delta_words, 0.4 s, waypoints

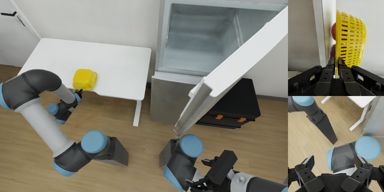R 179 575 7, -39 89 25, 74 14 66, 85. L -541 1089 623, 37 4 93, 0 -100 4, 6. Camera 1116, 0 88 47, 100 1 0

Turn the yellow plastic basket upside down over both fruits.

R right 0 tipaway 0 L left 1 down 9 away 1 tipaway 0 close 5
